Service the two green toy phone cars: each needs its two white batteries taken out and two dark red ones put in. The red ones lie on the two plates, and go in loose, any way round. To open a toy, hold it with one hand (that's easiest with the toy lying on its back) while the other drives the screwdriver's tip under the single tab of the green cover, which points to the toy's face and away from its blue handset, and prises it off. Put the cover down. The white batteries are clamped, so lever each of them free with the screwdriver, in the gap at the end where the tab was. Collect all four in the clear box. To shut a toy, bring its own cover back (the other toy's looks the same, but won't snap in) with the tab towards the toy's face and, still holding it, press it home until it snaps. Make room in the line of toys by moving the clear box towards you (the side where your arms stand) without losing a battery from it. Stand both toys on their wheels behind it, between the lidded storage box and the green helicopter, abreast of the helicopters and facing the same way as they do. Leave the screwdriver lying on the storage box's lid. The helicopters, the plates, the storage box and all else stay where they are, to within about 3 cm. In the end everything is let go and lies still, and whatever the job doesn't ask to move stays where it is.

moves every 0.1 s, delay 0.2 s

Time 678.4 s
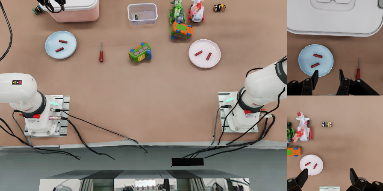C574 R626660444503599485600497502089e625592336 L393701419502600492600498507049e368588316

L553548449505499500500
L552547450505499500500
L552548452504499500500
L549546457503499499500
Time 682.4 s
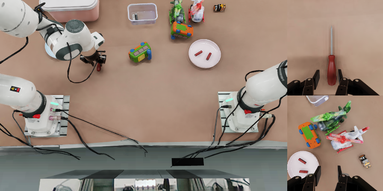C574 R590695437483598500543508590040e623589327 L429753370500600501600500497045e379592330

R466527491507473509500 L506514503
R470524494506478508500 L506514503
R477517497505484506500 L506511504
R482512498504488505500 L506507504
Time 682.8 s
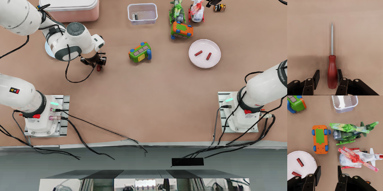C574 R579705432474596499510504599040e621590328 L429756369500600500600500497045e380594335

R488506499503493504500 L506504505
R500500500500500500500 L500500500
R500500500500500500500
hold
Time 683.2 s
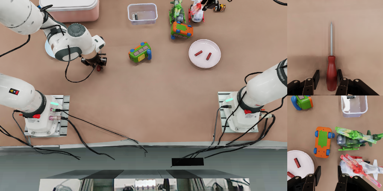C574 R575709432471596498498502600040e620590330 L429758369500600500600500497045e381595337

hold
R491502501 L502500501
R481505503 L504500502
R461511506 L505499503
R443515510 L506499504
R424521514501501501500 L505499505
R412525517 L504500505
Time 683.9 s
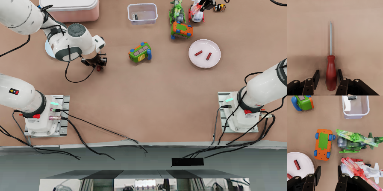C574 R571710431472596497496502600040e618591332 L430758369500600500600500497045e381595337

R406528519 L503500504499500501460
R404529521500502503500 L503500503499500501460
R405529522500502503500 L503500503499500501460
R406528523500502503500 L503501502499500501474
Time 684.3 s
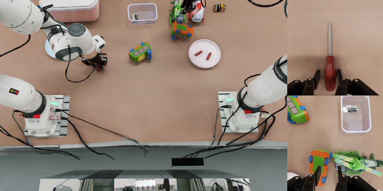C574 R546717433472596498495500600040e610595341 L430757369501600501600499497035e381595337

R413525522 L502501502499500501477
R420523522 L501501502499500501477
R434519520 L501501501499500501477
R445515519501501500500
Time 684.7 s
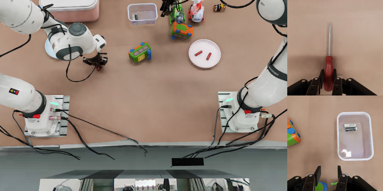C574 R520725436470595498496501600040e598604352 L431757370500600501600500497023e381595337

R460511516 L500491500
R470507513 L499482500
R482503510 L499477502500507500490
R490500507 L496473507502513500490
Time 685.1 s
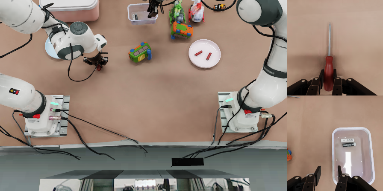C574 R504730439469595498496501600040e590612358 L432757370500600499600500497023e381595337

R495498504 L493476511504520501490
R498497503 L492480513505524501490
R498497502 L493485513505527501490
R498498501 L494489513505528501490
